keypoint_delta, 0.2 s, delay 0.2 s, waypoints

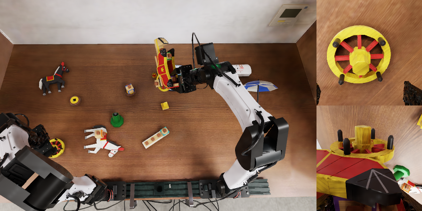R 67 676 395, -67 71 23, 22 48 -85, 47. L -442 793 160, -5 100 7, -61 -9 79, 83. Camera 860, 1 92 39, 100 -1 0

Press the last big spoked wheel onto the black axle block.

R502503501520529467499485545 L498497498497498496492499504
